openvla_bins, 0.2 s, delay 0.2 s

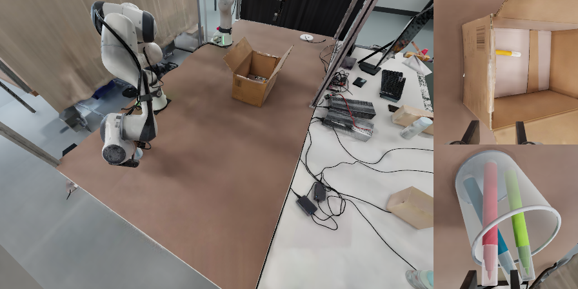R -438 -20 904, -28 -15 95, -94 -16 -31, 33. L 394 -841 1161, -24 87 43, -40 31 -86, 34. Camera 849, -1 -58 -82

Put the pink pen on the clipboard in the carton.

127 128 131 128 128 128 94 128 128 128 128 128 128 100
